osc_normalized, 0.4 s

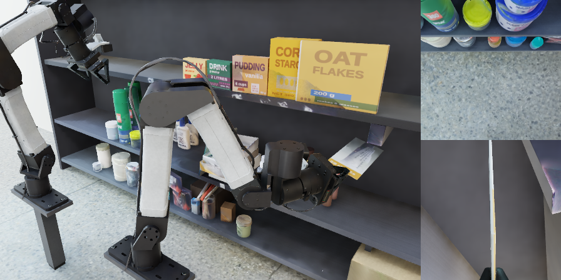R 337 -530 198, 90 -43 -1, -9 -22 97, 2. L 275 273 311, 46 -2 -89, 0 -100 2, 98. Camera -376 -685 565, 74 55 -40, 60 -80 0

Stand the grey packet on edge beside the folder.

[-0.027, 0.357, 0.022, 0.142, -0.022, 0.018, 1.00, 0.000, 0.000, 0.000, 0.000, 0.000, 0.000, -1.00]
